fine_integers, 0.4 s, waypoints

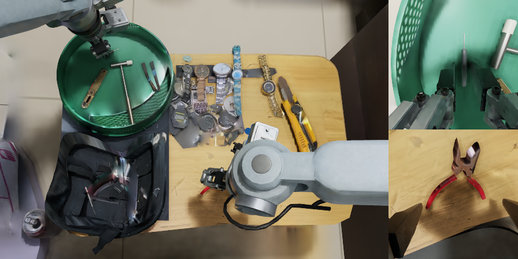R 230 -155 55, 0 0 -100, -32 -95 0, 89. L 556 120 18, 7 -12 -99, -89 -45 -1, 18. Camera 153 1 914, 24 -10 -97, -1 -100 9
23043,-15531,5499,30989,-5051,30,8936,55561,12017,1775,26113,-16121,1831,1758

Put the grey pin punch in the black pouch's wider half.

23044,-15508,5522,31066,-4966,51,9000,55377,12034,1575,26131,-16029,1808,636
